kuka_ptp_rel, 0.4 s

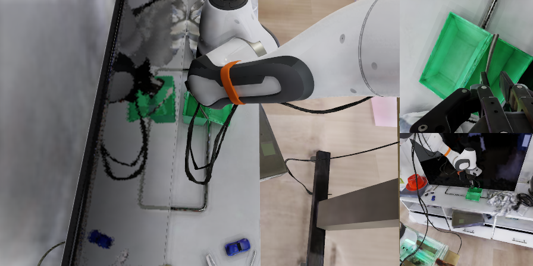R joints 11 48 -27 -101 39 142 18, 642 -159 121, 8 4 -100, 83 54 9, 20. Camera 576 217 828, 8 -34 -94, -97 -23 1

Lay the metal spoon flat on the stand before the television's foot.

PTP_REL {A1 -0.47, A2 5.13, A3 0.68, A4 5.37, A5 -0.85, A6 -1.38, A7 2.35}
GRIP(20.3)
